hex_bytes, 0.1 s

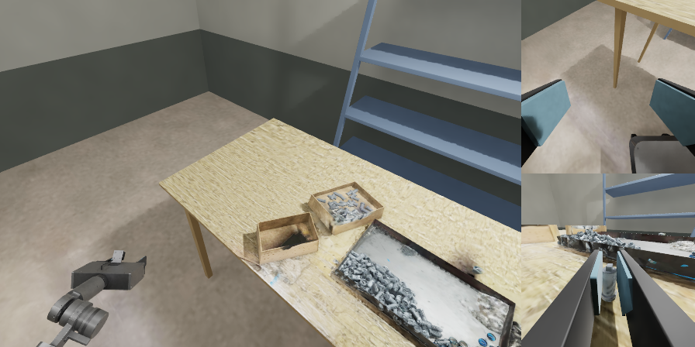R 377 758 126, 22 2 98, 98 0 -22, 13. L -417 745 395, -3 68 73, 100 5 0, 82. Base. Camera 795, 0 67 74, 100 0 0

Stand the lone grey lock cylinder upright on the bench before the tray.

8177F58087FF7F6803FFF800800800800800800000800800800
